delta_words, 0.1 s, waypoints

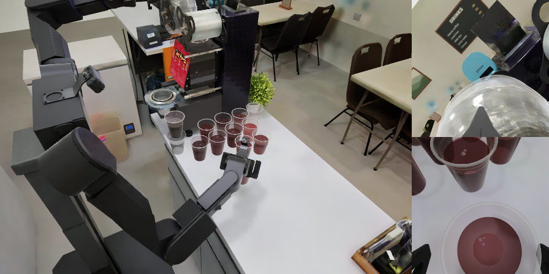R 141 776 714, 24 70 68, 94 1 -35, 99. L -148 259 1169, 96 0 28, 19 73 -66, 0. Camera 882, 0 66 75, 100 0 0

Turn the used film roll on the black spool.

R right 5 up 40 away 5 tipaway 1 tipright 2 open 1 L left 20 away 45 tipnear 1 ccw 3
